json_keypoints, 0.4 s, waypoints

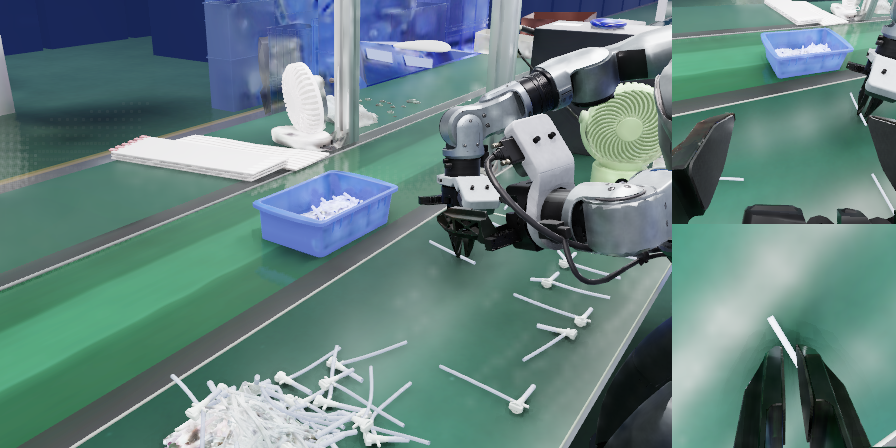R 268 89 13, -15 15 -98, 72 70 0, 7. L 157 285 163, 90 -35 -26, -35 -94 4, 82. Camera -124 890 420, 56 -73 -39, -79 -61 0
{"right": {"points": [285.7, 70.9, 130.5, 258.1, 79.6, 13.3, 277.3, 98.1, 13.2]}, "left": {"points": [48.5, 326.3, 194.1, 139.0, 237.1, 165.1, 174.4, 332.4, 160.9]}}

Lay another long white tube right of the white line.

{"right": {"points": [285.9, 70.3, 153.9, 260.0, 80.2, 36.7, 274.5, 94.1, 36.4]}, "left": {"points": [48.5, 326.3, 194.2, 139.0, 237.1, 165.2, 174.4, 332.4, 161.1]}}
